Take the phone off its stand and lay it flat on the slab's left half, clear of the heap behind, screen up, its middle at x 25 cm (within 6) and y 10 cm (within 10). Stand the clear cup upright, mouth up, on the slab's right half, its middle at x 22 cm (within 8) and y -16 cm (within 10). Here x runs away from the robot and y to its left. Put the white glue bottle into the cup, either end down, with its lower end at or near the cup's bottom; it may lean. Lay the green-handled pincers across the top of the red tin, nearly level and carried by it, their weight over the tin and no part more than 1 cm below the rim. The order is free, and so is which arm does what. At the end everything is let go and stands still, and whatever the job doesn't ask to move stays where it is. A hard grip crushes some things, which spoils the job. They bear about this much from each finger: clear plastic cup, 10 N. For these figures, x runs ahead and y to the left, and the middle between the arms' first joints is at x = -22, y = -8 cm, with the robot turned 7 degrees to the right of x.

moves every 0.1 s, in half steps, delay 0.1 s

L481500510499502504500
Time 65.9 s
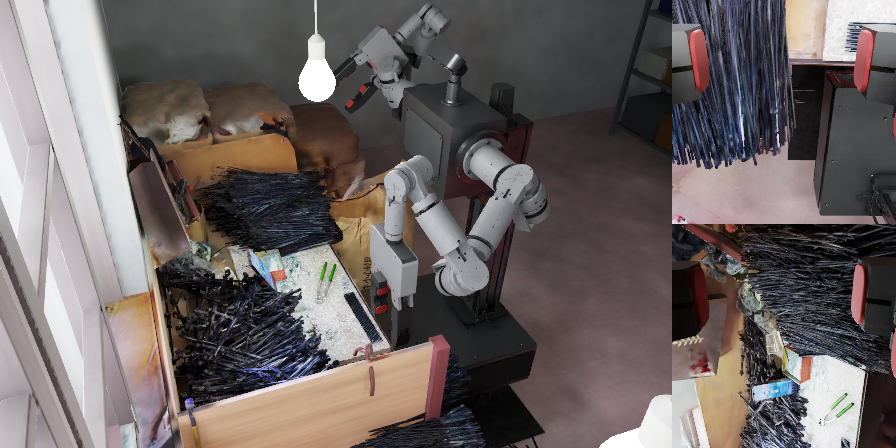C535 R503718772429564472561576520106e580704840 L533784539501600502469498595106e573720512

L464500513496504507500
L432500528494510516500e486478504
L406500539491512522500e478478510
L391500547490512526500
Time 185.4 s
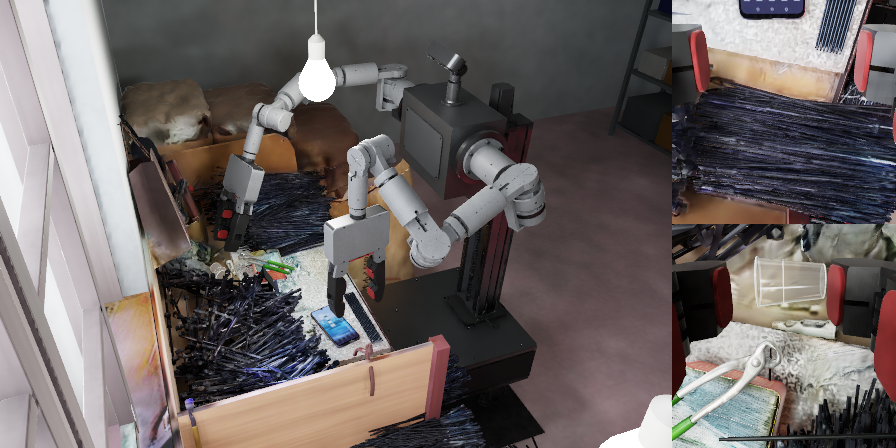C535 R405794648469590468448513585076e483678733 L511782558501600498588500547106e554712530

hold
R500500500500500500506
hold
hold
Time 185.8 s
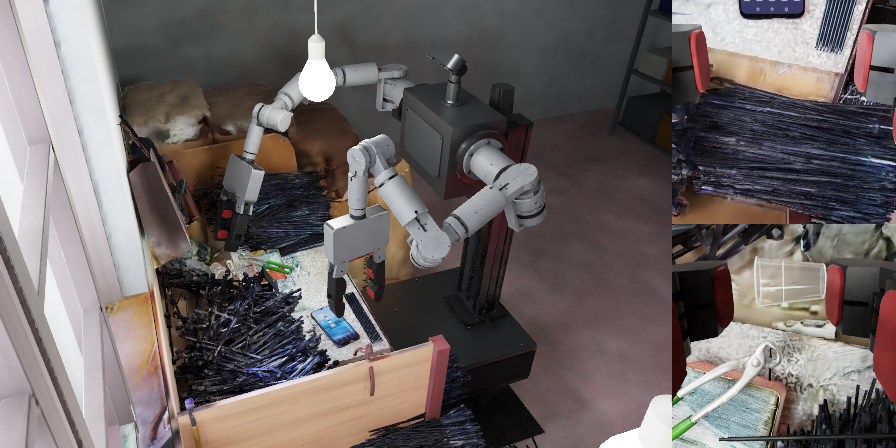C535 R405794648469590468448513585070e483678733 L511782558501600498588500547106e554712530

R500500500500500500508
hold
hold
R499500501500500500505
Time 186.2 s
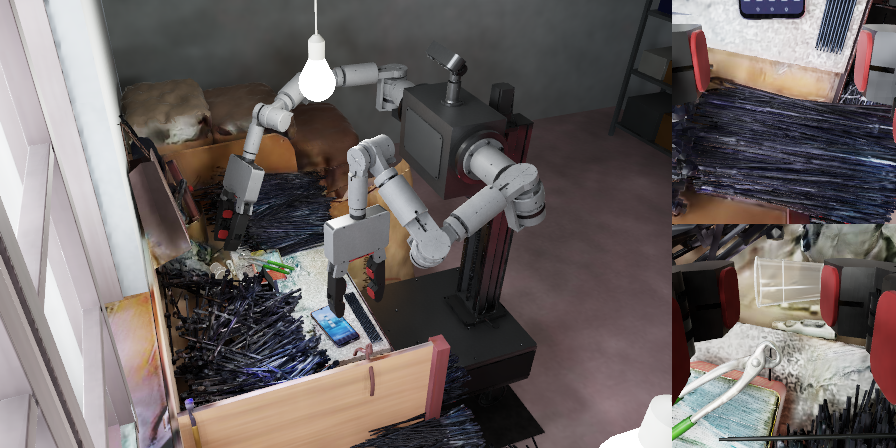C535 R405794648469590468448513585071e483678733 L511782558501600498588500547106e554712530

hold
hold
R500502500500500500505
hold
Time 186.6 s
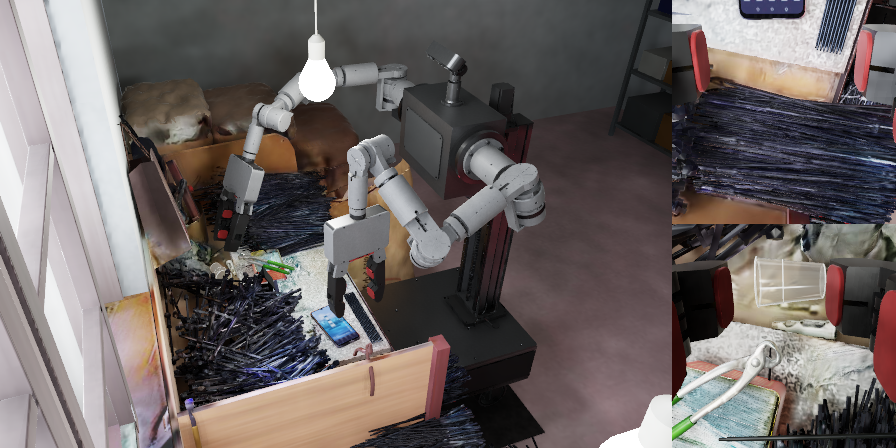C535 R405794648469590468448513585076e483678733 L511782558501600498588500547106e554712530

hold
hold
R500500500500500500505
hold
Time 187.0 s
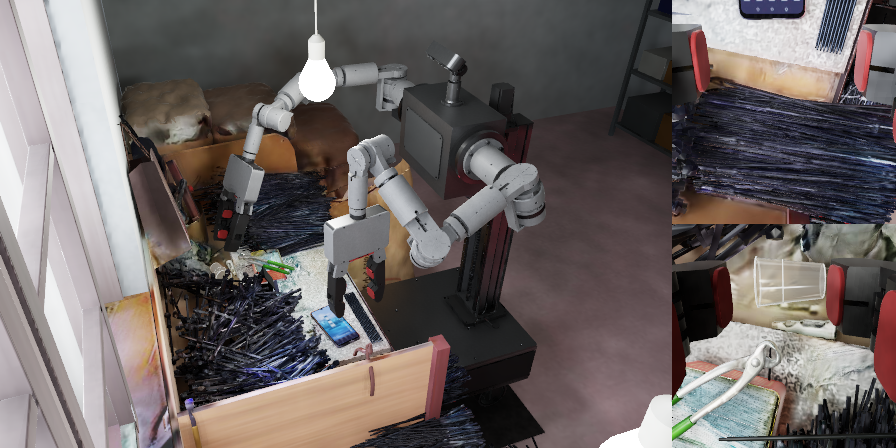C535 R405794648469590468448513585073e483678733 L511782558501600498588500547106e554712530

hold
R500500500500500500505
hold
hold
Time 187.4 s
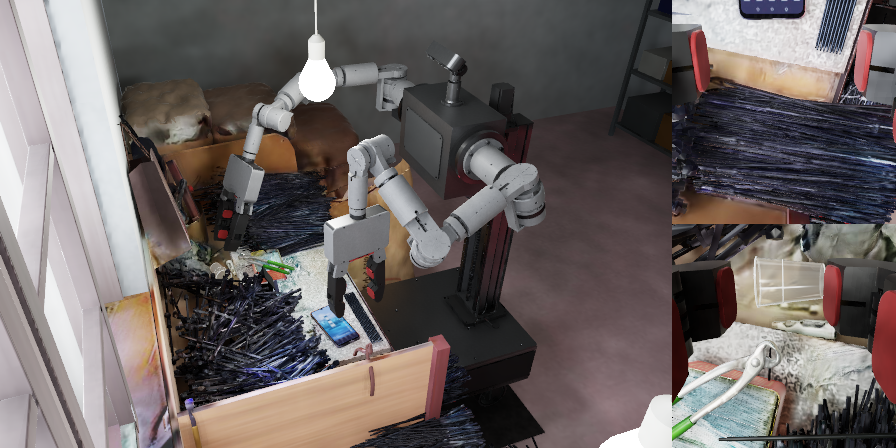C535 R405794648469590468448513585069e483678733 L511782558501600498588500547106e554712530

R500500500500500500507
hold
hold
R500500500500500500507
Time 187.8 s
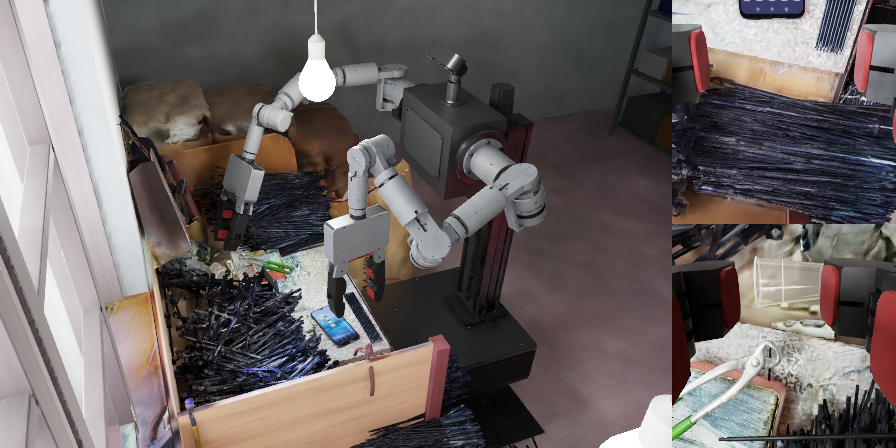C535 R405794648469590468448513585071e483678733 L511782558501600498588500547106e554712530

hold
hold
R500500500500500500507
hold
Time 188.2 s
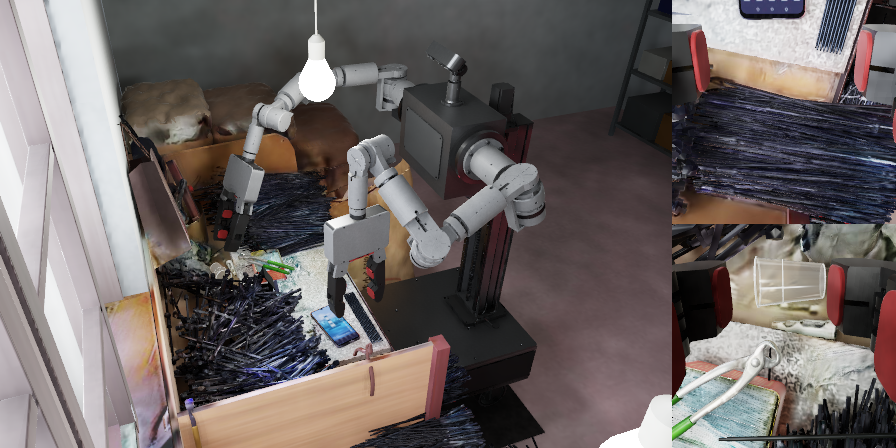C535 R405794648469590468448513585076e483678733 L511782558501600498588500547106e554712530

hold
R500500500500500500505
hold
hold
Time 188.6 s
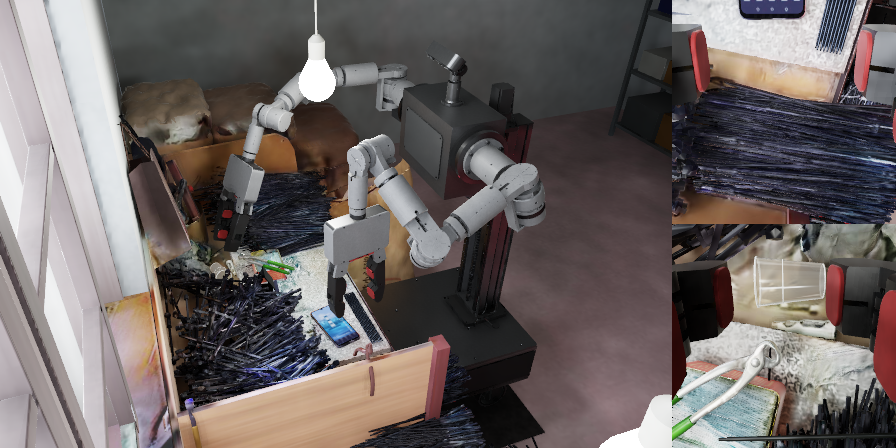C535 R405794648469590468448513585070e483678733 L511782558501600498588500547106e554712530

R500500500500500500506
hold
hold
R500500500500500500505
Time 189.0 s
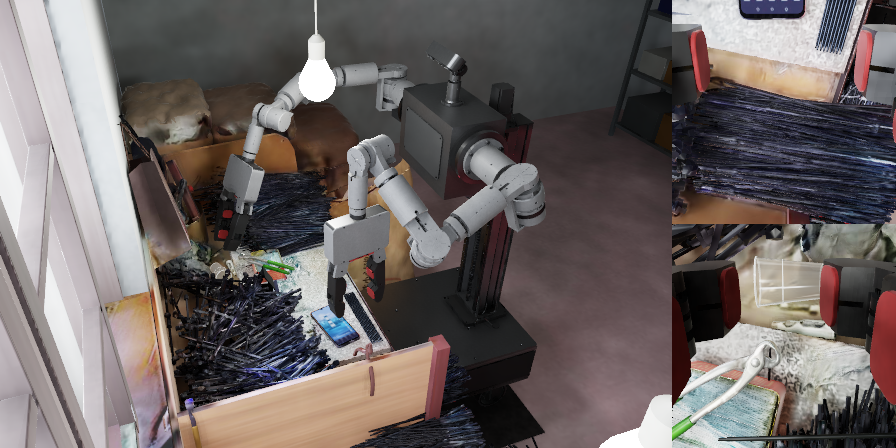C535 R405794648469590468448513585071e483678733 L511782558501600498588500547106e554712530

hold
hold
R501500499500500500505
hold
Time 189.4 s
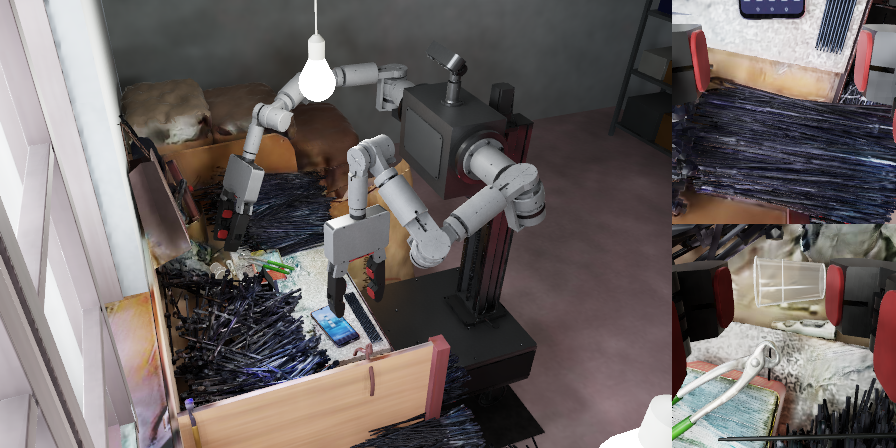C535 R405794648469590468448513585076e483678733 L511782558501600498588500547106e554712530

hold
R500500500500500500505
hold
hold
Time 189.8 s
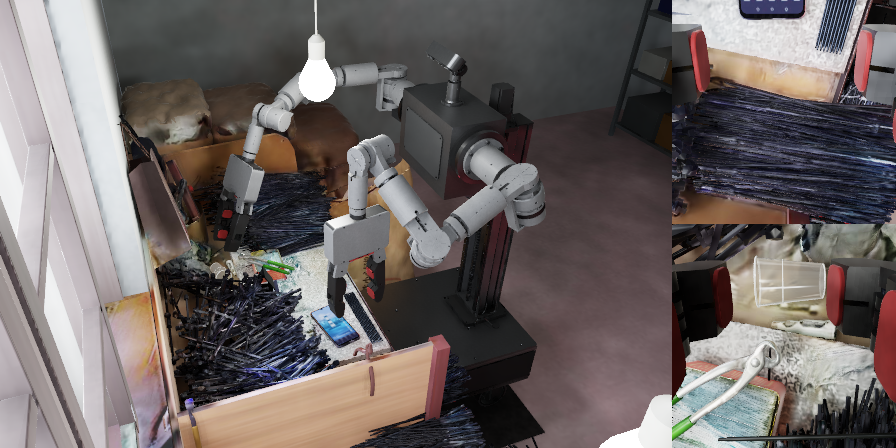C535 R405794648469590468448513585072e483678733 L511782558501600498588500547106e554712530

hold
R500500500500500500505
hold
hold
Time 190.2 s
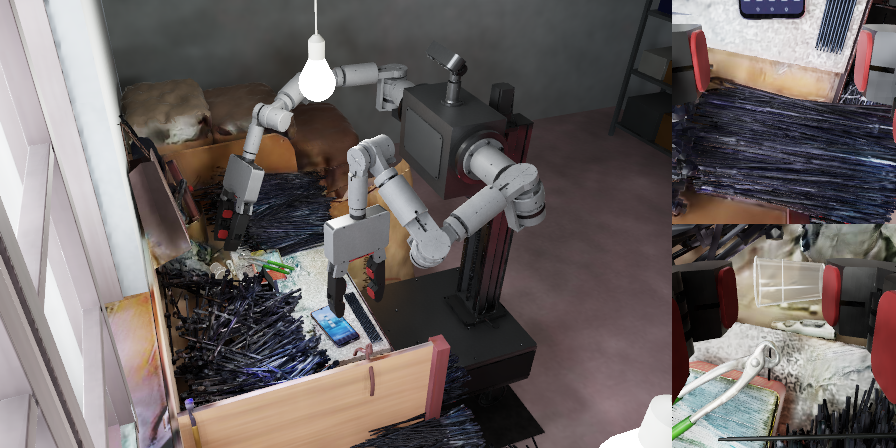C535 R405794648469590468448513585070e483678733 L511782558501600498588500547106e554712530

R499500501500500500506
hold
hold
R500500500500500500507
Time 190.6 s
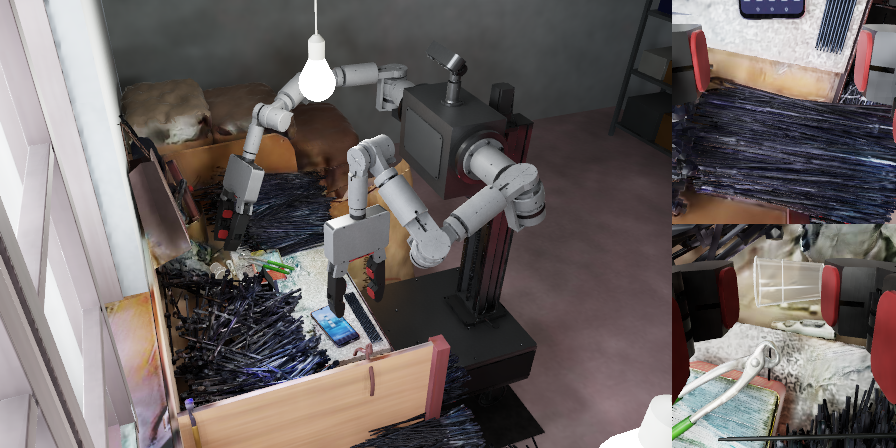C535 R405794648469590468448513585072e483678733 L511782558501600498588500547106e554712530

hold
hold
R500500500500500500509
hold
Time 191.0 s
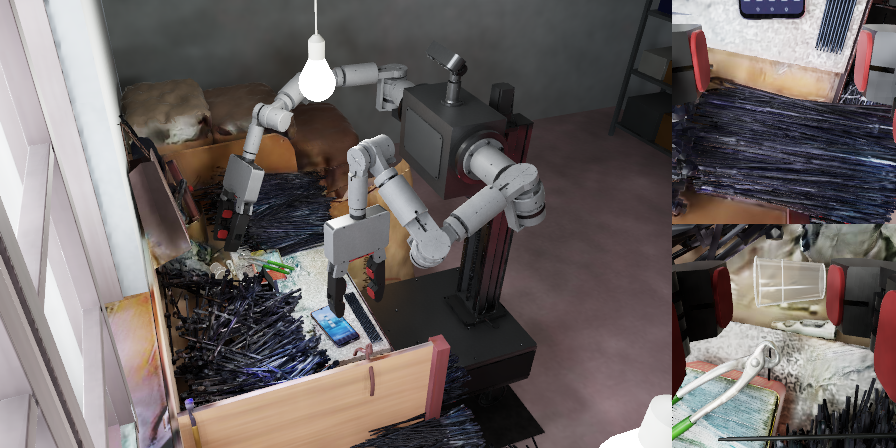C535 R405794648469590468448513585075e483678733 L511782558501600498588500547106e554712530

hold
R500500500500500500507
hold
hold
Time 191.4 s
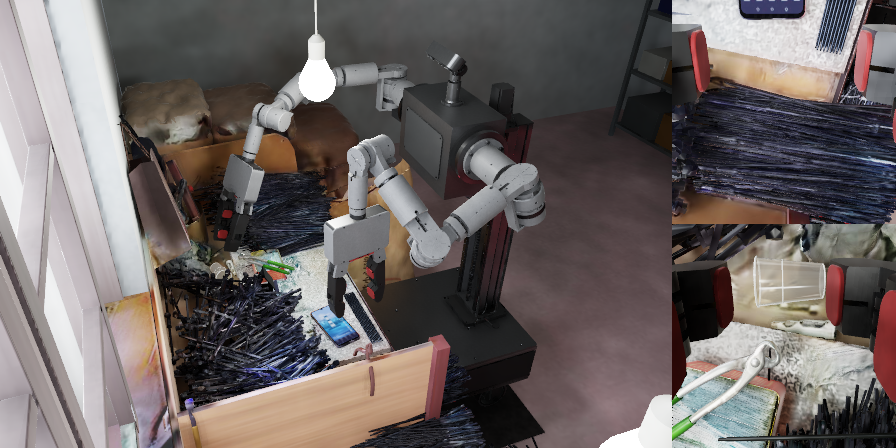C535 R405794648469590468448513585071e483678733 L511782558501600498588500547106e554712530

R500500500500500500505
hold
hold
R500500500500500500505
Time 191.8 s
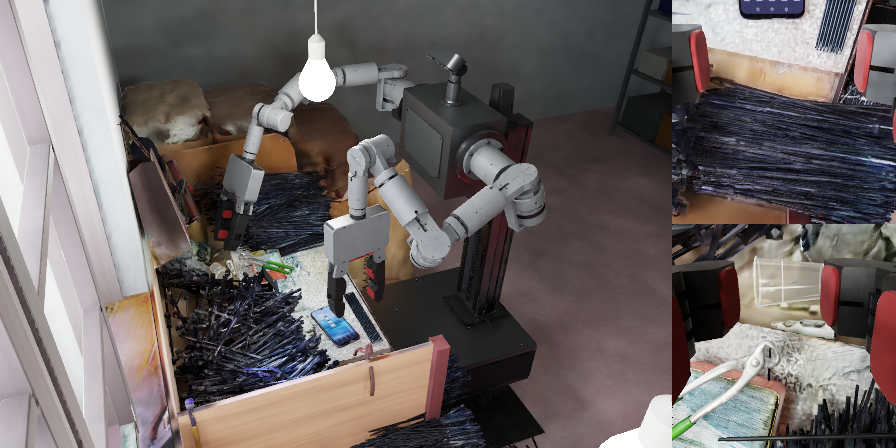C535 R405794648469590468448513585070e483678733 L511782558501600498588500547106e554712530

hold
hold
hold
hold
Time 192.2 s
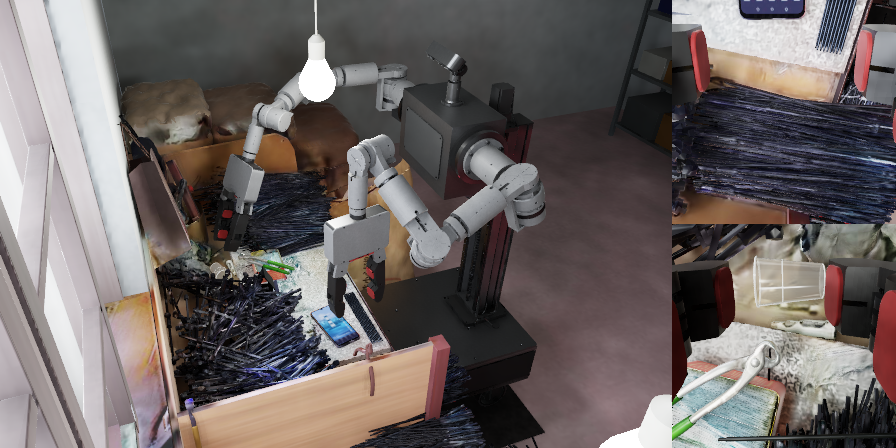C535 R405794648469590468448513585075e483678733 L511782558501600498588500547106e554712530

hold
hold
hold
hold
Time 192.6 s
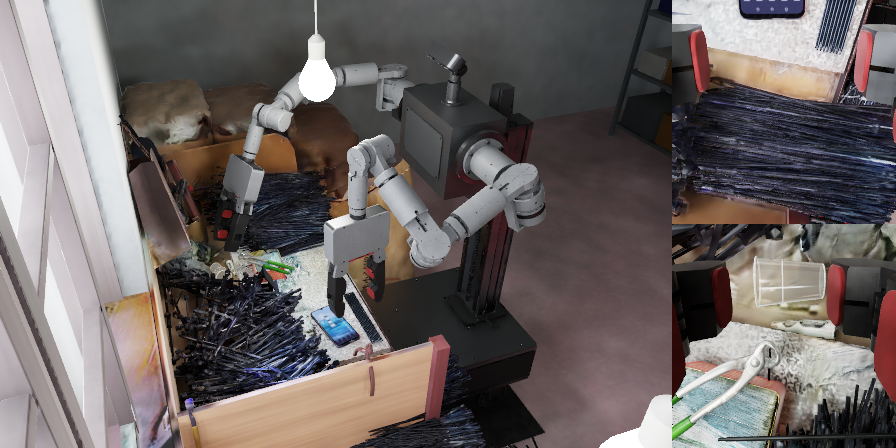C535 R405794648469590468448513585074e483678733 L511782558501600498588500547106e554712530

hold
R500500500500500500506
hold
hold
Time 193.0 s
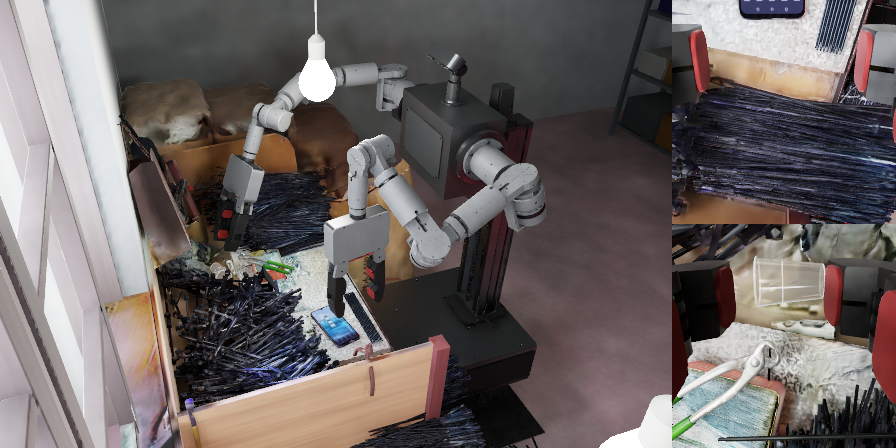C535 R405794648469590468448513585070e483678733 L511782558501600498588500547106e554712530

R500500500500500500508
R494498495493510496504
R489498488485520492508
R482498481475530486509
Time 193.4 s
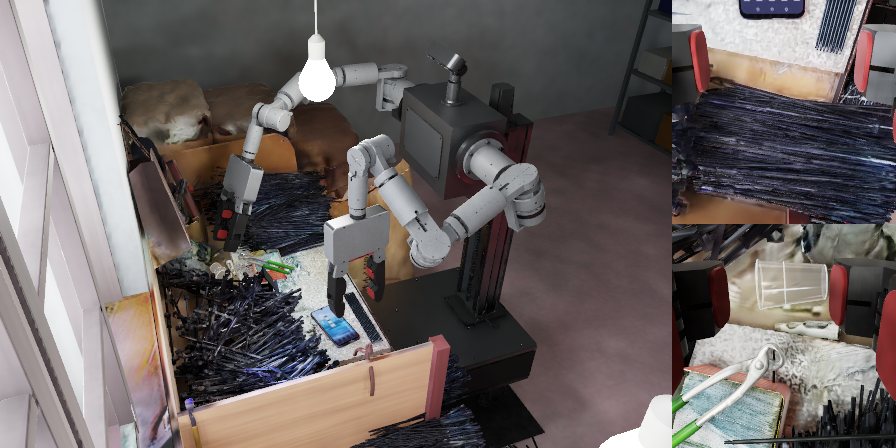C535 R405794648469589466453516587076e483678734 L511782558501600498588500547106e554712530

R477498474466538483513
R470498473465542482510
R469498472465544479514
R473502470463544478508
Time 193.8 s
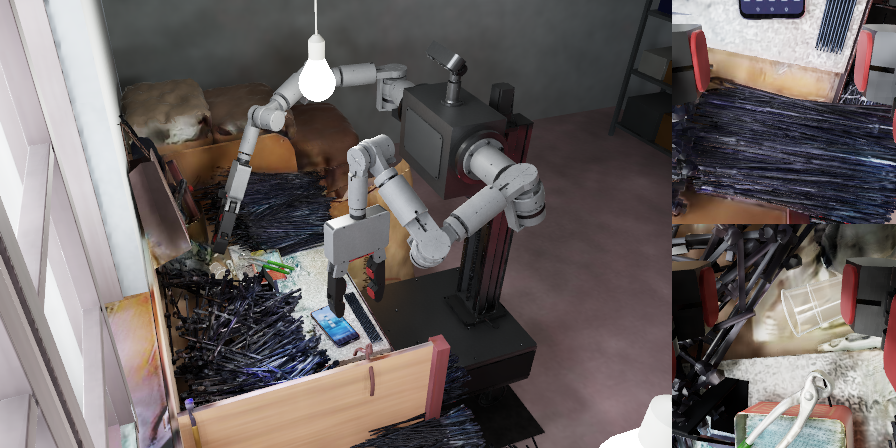C535 R400793642469584454481542589097e480681739 L511782558501600498588500547106e554712530

R471502472463542478507
R471504469463540475500e493524505
R470506468463540475506e493532499
R470508468465536477500
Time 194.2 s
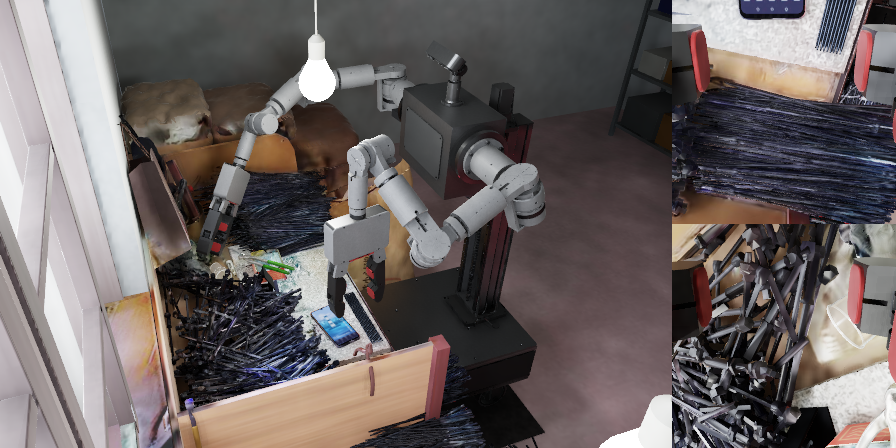C535 R393794636467575442517565574106e478686742 L511782558501600498588500547106e554712530

R474512472469530478500
R482516481478522483500
R489520488487514488500
R495522493494508495500e502518486
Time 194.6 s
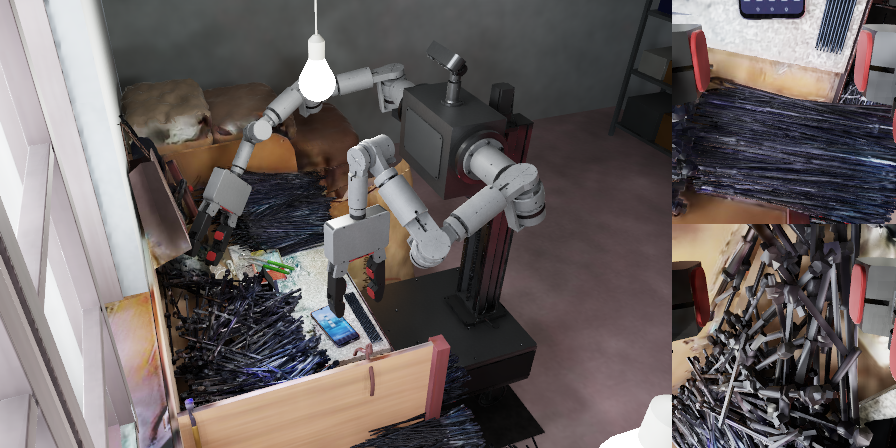C535 R388796631465567435540574555106e476694743 L511782558501600498588500547106e554712530

R500524497e504510487
R501512499
hold
hold
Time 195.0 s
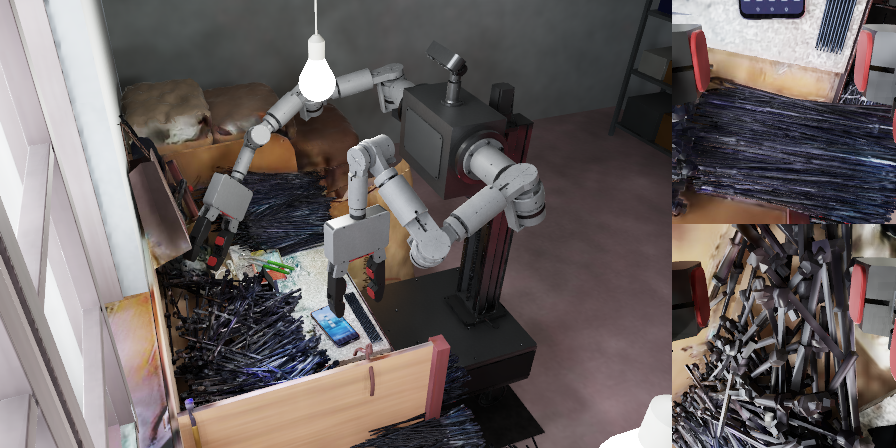C535 R388800630464567435542574553106e476696741 L511782558501600498588500547106e554712530

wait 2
R500502500
R500504500
R500506500
R500506500
R500506500
R500504500
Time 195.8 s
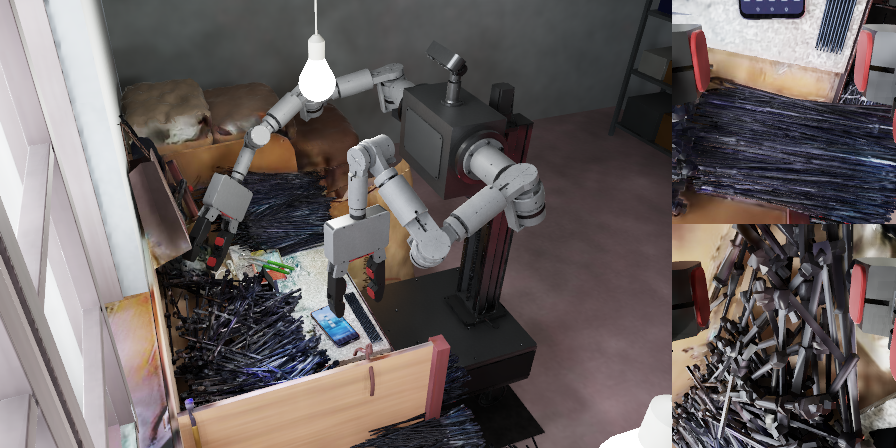C535 R388800630464567435542574552106e476697741 L511782558501600498588500547106e554712530

R500504500
R500506500
R501508499
R501506499
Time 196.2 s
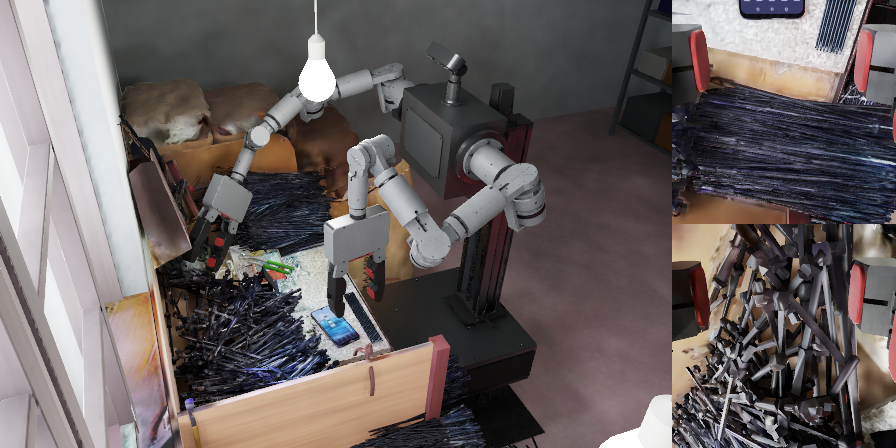C535 R388801630464566435542574552106e476698741 L511782558501600498588500547106e554712530

R501506501
R501506501
R500506500
R500504500
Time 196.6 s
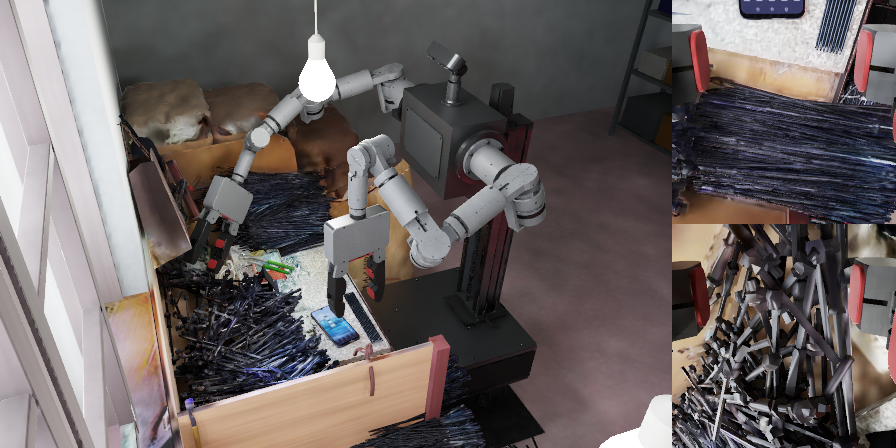C535 R388803630464567435542574552106e476699740 L511782558501600498588500547106e554712530

hold
R500504500
R500506500
R500506500
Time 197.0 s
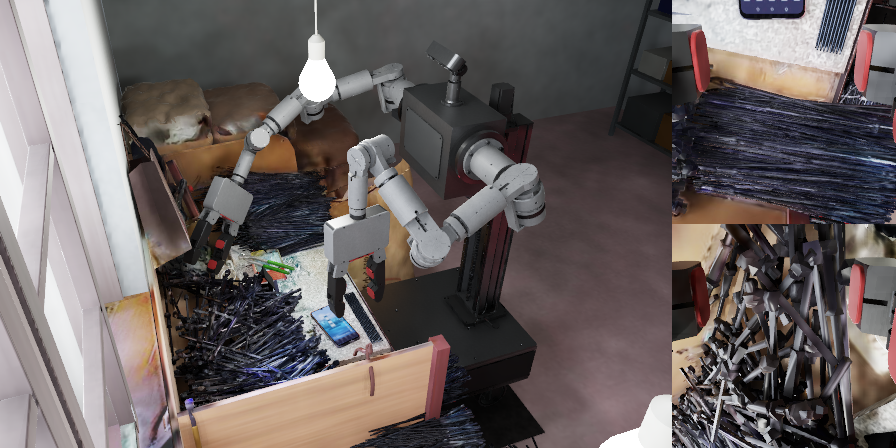C535 R388803630464567435543574552106e476699740 L511782558501600498588500547106e554712530

R500504500
R500506500
R501506499
R501506499
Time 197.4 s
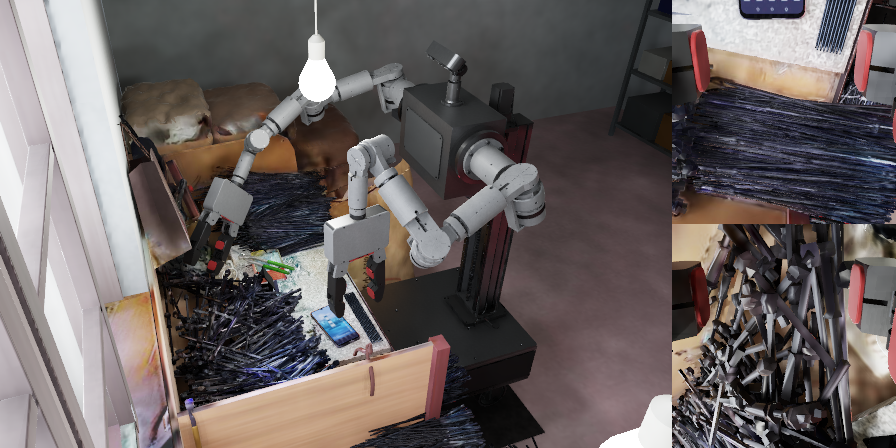C535 R388804630464567435543574552106e476700740 L511782558501600498588500547106e554712530

hold
hold
hold
hold
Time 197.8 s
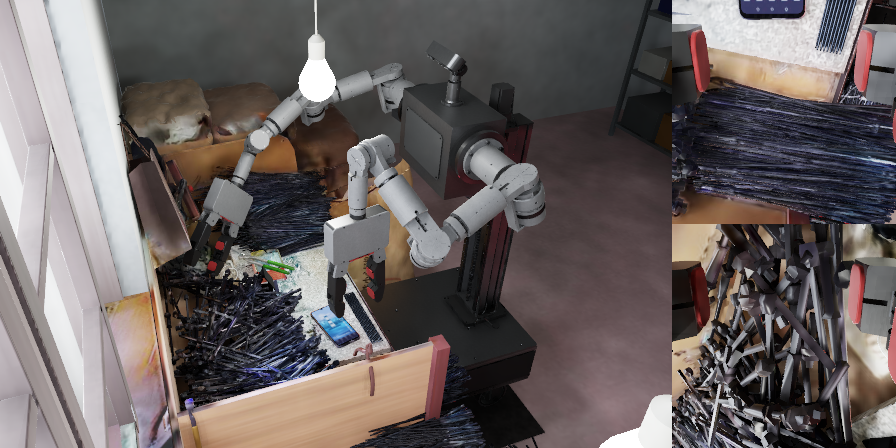C535 R388805630464567435543574552106e476700740 L511782558501600498588500547106e554712530

hold
R501494501
R501486501
R503476505
R503466508501498501500
R508478518516482512500
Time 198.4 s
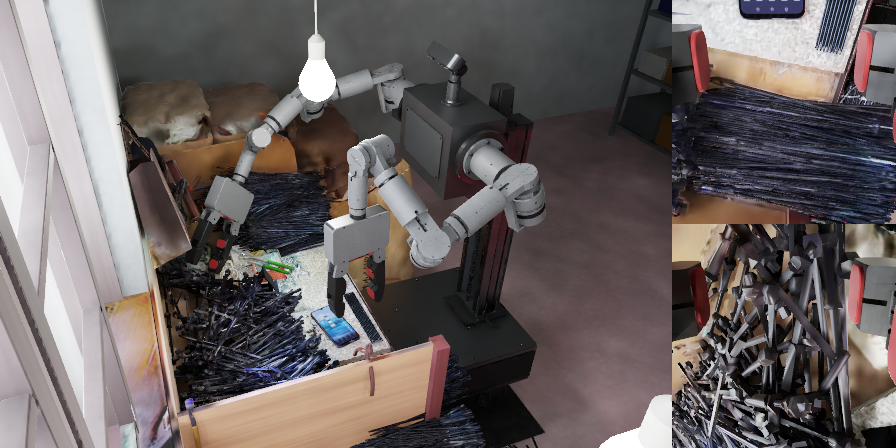C535 R389802630465567435541574553106e476697740 L511782558501600498588500547106e554712530

R514492523531468522500
R523502526540460527500
R523506528543456530500
R526510528543452530500
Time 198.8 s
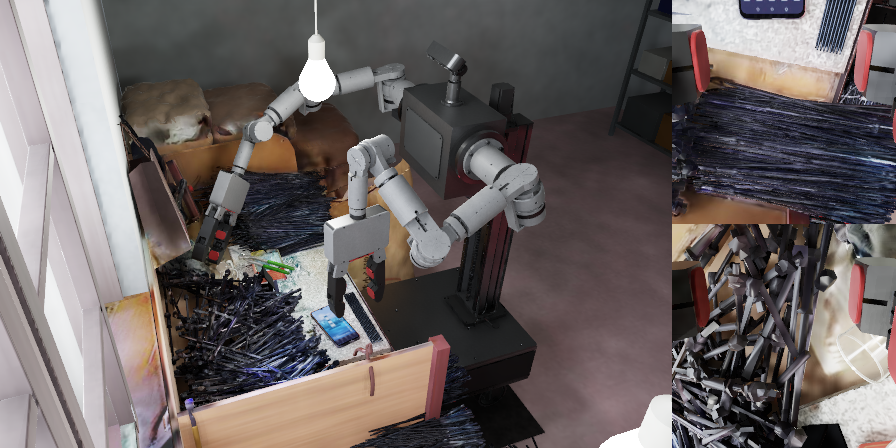C535 R392800636467576443515564576106e478691738 L511782558501600498588500547106e554712530

R527516530543452527500
R529522531542450525500e518490462
R530526529541450523500
R527526524535458518500
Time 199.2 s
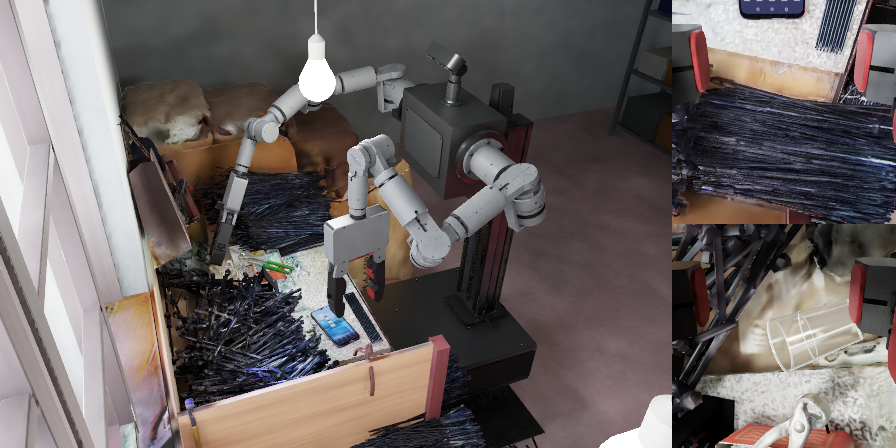C535 R398804642469585457474536590106e481688731 L511782558501600498588500547106e554712530

R524524521528464514500
R519518514519476509500e501504496
R510510509513484506500
R504504504506492503500
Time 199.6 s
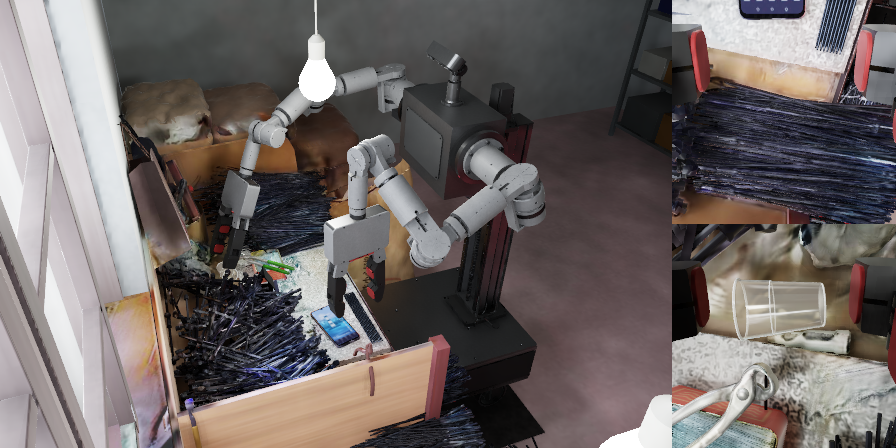C535 R402808646470589467451515586106e483688727 L511782558501600498588500547106e554712530

hold
hold
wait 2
R501510493503502503500
R503522484507502504500
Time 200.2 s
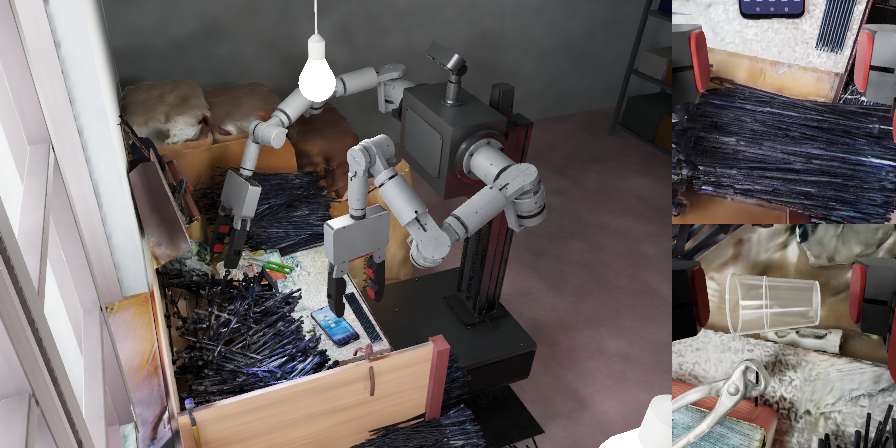C535 R402808647469590468449513585106e484689726 L511782558501600498588500547106e554712530

R505526486506502503500
R504526490
R501524493
R500522497e496518502
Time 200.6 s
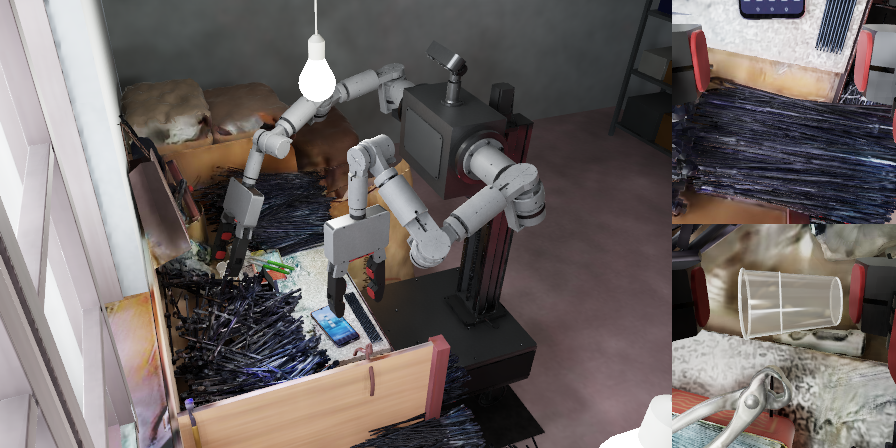C535 R403814643468590471450510586106e487694720 L511782558501600498588500547106e554712530

R501518499e495516506
R499518499
R499510499
hold
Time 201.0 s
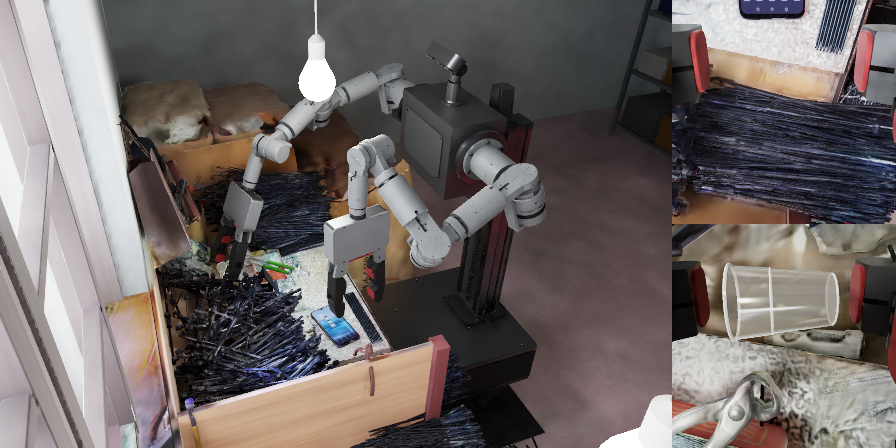C535 R403818644468590471450510586106e486697720 L511782558501600498588500547106e554712530

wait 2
R500502500
R500504500
R500504500
R500506500
R500506500
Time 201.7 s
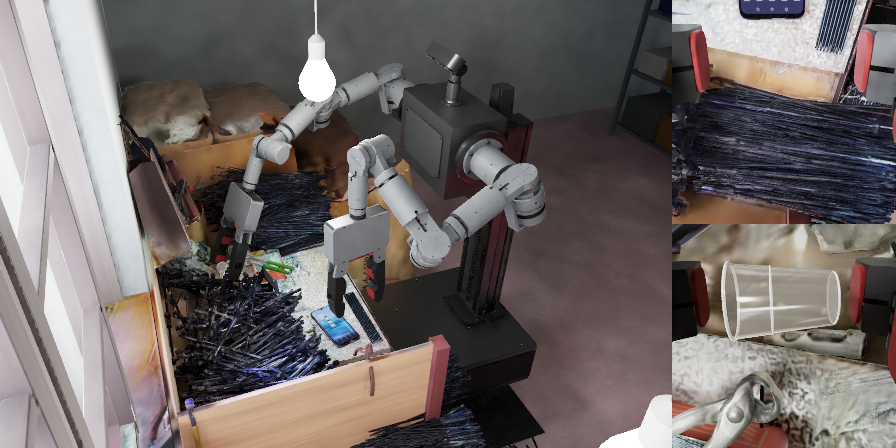C535 R403818644468590471450510586106e486698720 L511782558501600498588500547106e554712530

R500506500
R500504500
R501504499
R500504500
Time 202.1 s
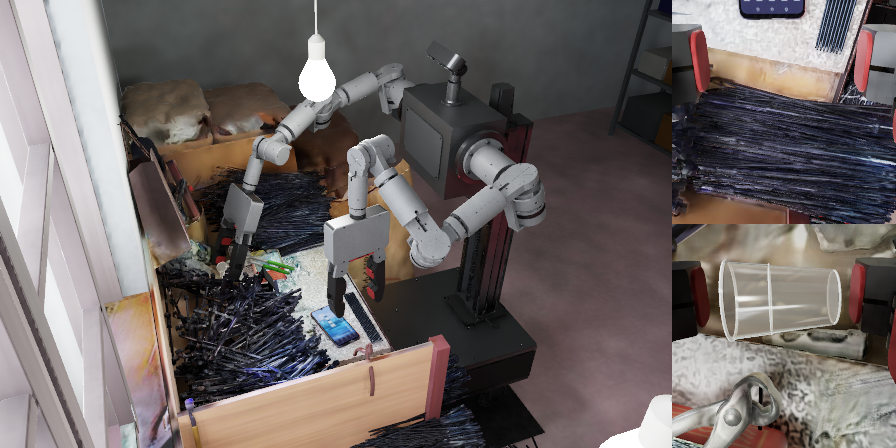C535 R403819644468590471450510586106e486698720 L511782558501600498588500547106e554712530

R500506500
R500506500
R500506500
R500504500
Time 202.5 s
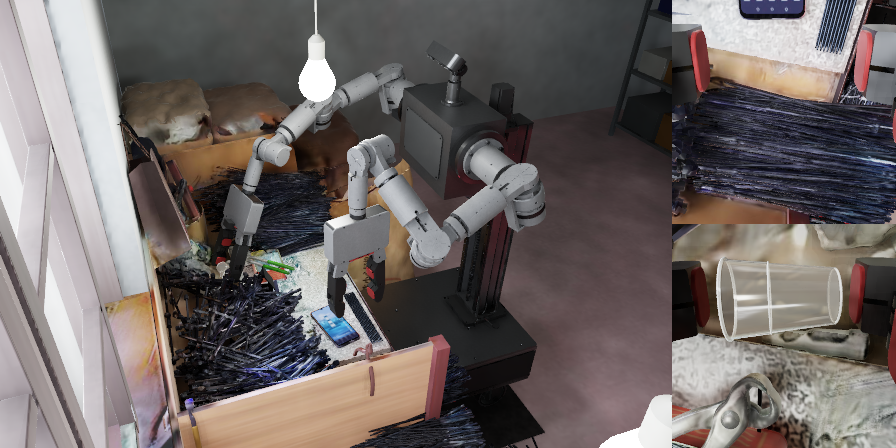C535 R403820644468590471450510586106e486699720 L511782558501600498588500547106e554712530

R500506500e495502506
hold
hold
hold
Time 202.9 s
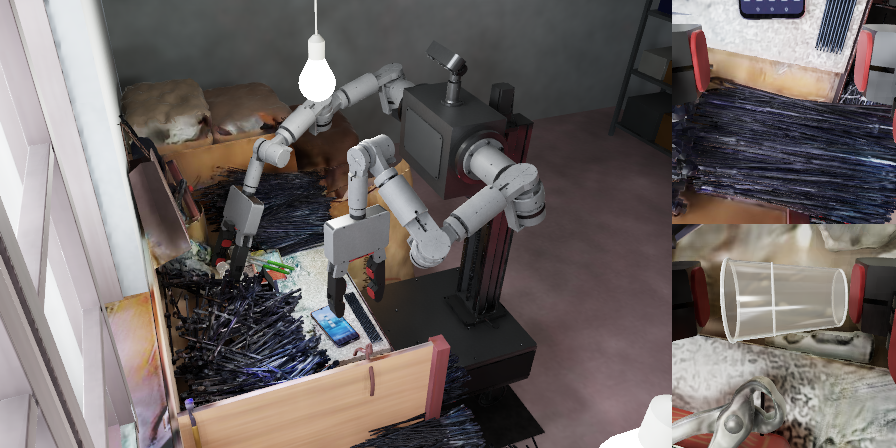C535 R403821643468590471449510586106e486700720 L511782558501600498588500547106e554712530

hold
hold
R501500501501500501495
R500500503501500501495
R497498503500500500492
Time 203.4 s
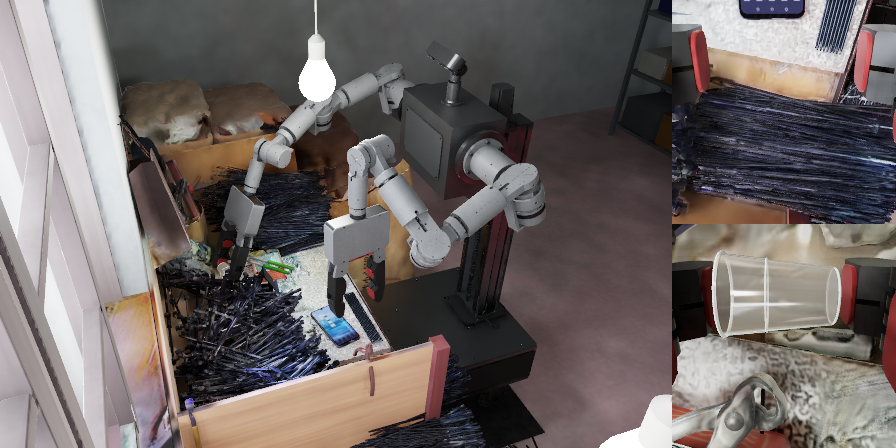C535 R403821643468590471449509586098e486700720 L511782558501600498588500547106e554712530

R499500501500500500492
R499500501500500500492
R500500503500500500492
R500500503500500500494
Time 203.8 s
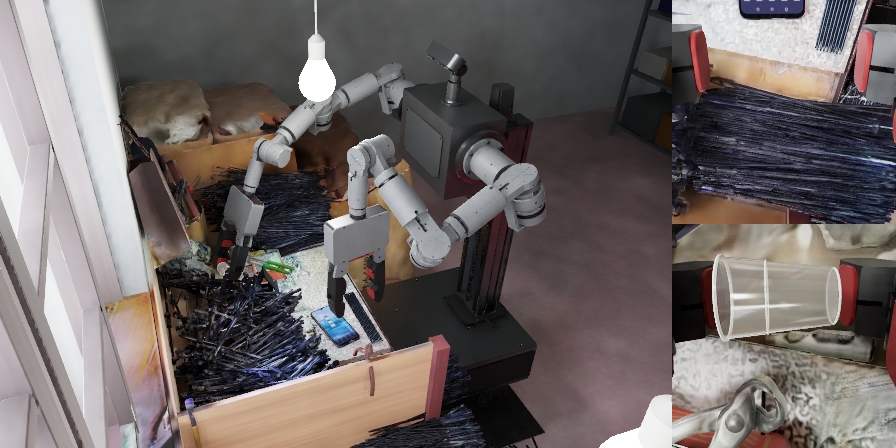C535 R403821643468590471449510586082e486700720 L511782558501600498588500547106e554712530

R500498500500500500492
R500500500500500500508
R500500500500500500492
R499494501500500500505
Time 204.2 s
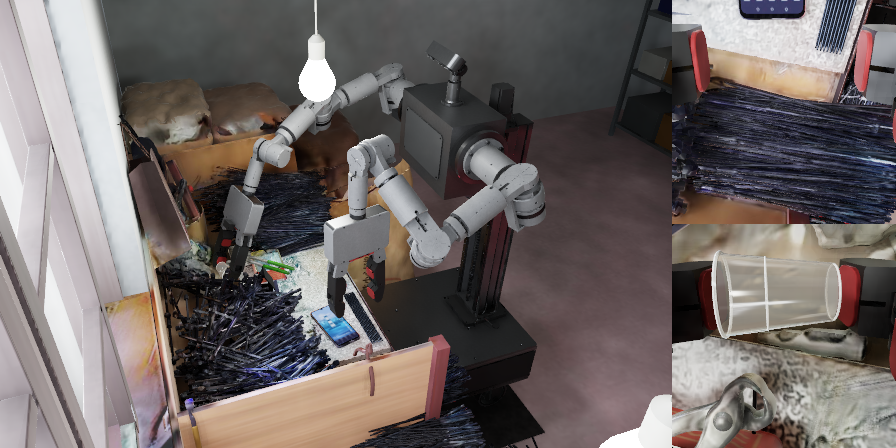C535 R402821644467590472449509586071e486700721 L511782558501600498588500547106e554712530

R499488501
R497486506500500500505
R496486507
R495488509
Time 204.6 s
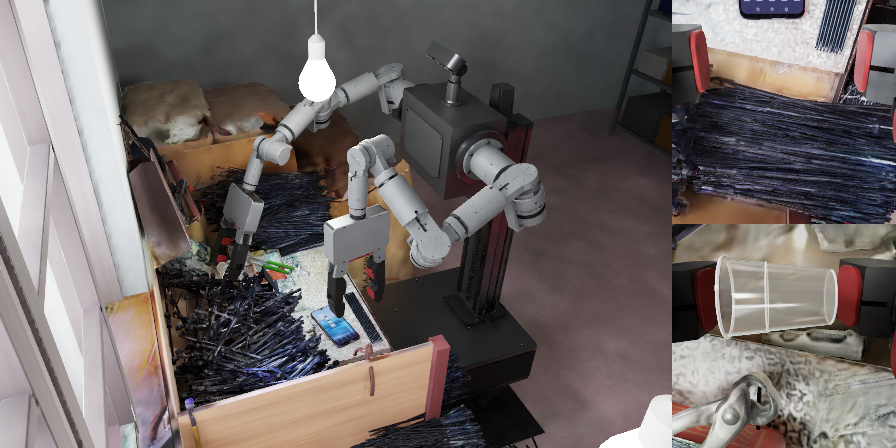C535 R402819644468590471449509586067e485698721 L511782558501600498588500547106e554712530

R496492507501500501506
R499496504
R499498501500500500508
hold
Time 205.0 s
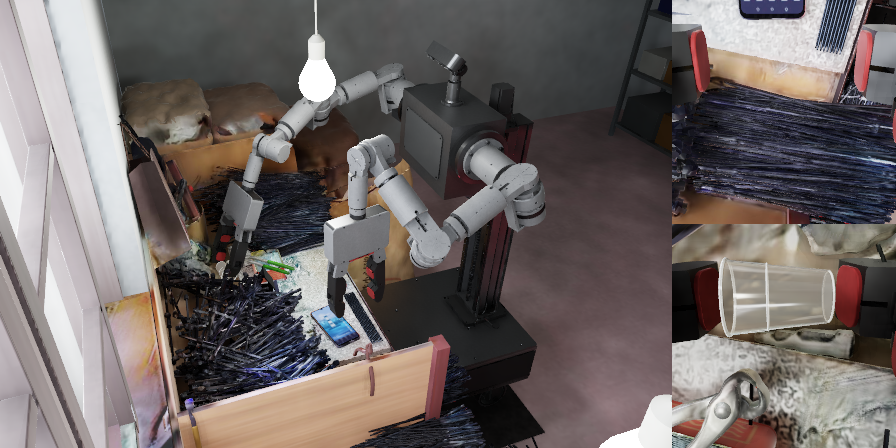C535 R402817645467590472449508586068e485697722 L511782558501600498588500547106e554712530

R500500500500500500511
hold
R500500500500500500510
hold
